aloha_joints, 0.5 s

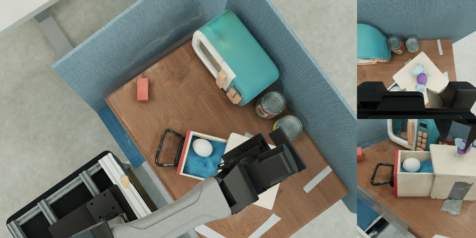R joints -9 91 73 -48 -3 -6, 334 -52 145, 42 -2 -91, -6 -100 0, 58. Camera 208 28 1029, 8 12 -99, 82 -57 0
[-0.164, 1.588, 1.279, -0.831, -0.047, -0.097, 0.78]

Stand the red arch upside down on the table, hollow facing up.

[0.098, 1.539, 1.241, -0.905, -0.044, -0.118, 0.78]
